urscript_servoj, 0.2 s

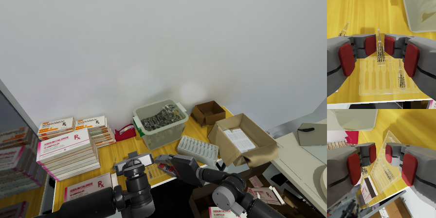R joints -87 104 -131 71 10 -29 -114, 516 21 38, 49 66 -57, -33 -47 -82, 29. L joints -103 -121 155 -55 36 86 -92, 522 146 61, 56 17 -81, 32 -95 3, 16. Torso joints 88. Base. Camera 79 -2 814, 75 0 -66, 1 -100 1
servoj([-1.5141, 1.8118, -2.2841, 1.2431, 0.1700, -0.5106, -1.9904]) # right
rq_move(186) # right
servoj([-1.8061, -2.1163, 2.7056, -0.9554, 0.6237, 1.5029, -1.6035]) # left
rq_move(217) # left
set_torso([0.088])
set_base([0.000, 0.000, 0.0000])

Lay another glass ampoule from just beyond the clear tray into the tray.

rq_move(182) # right
servoj([-1.7836, -2.1141, 2.7214, -0.9911, 0.6309, 1.5199, -1.5933]) # left
rq_move(218) # left
set_base([0.000, 0.000, 0.0003])
